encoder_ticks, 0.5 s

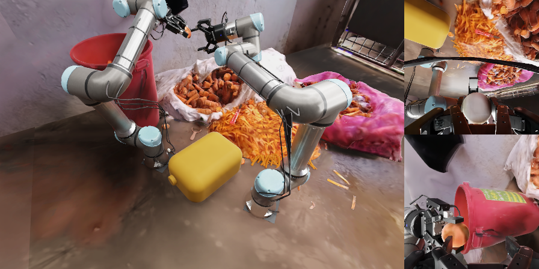R joints -37 -93 -84 -31 133 -110, 342 219 607, -16 93 -34, 6 -34 -94, 87. L joints 94 -107 78 -69 -148 80, 340 255 637, 15 -84 -53, 98 17 0, 48. Camera -554 -269 980, 63 32 -71, 45 -89 0
1631,985,1098,1699,3561,800,87,3122,827,2932,1261,369,2956,48

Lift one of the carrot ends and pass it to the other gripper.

1631,985,1098,1699,3561,800,88,3178,876,2812,1419,363,3059,8
